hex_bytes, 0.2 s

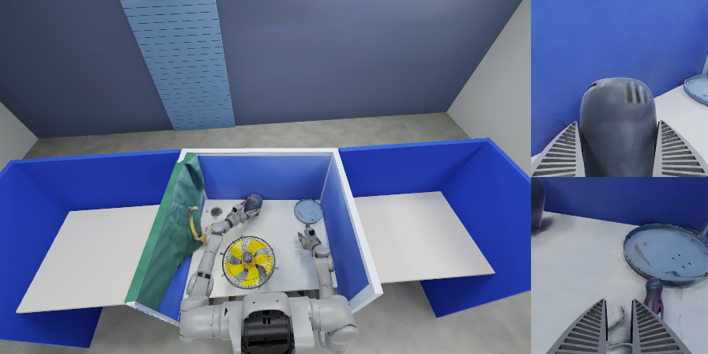R 199 1374 656, -19 68 71, 97 0 25, 33. L -125 1331 839, 53 40 75, 82 0 -58, 101. Camera 1421, -2 77 63, 100 3 0

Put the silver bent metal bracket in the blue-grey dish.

80C80088C8057AD7E9CD27C27FA81B800800800321
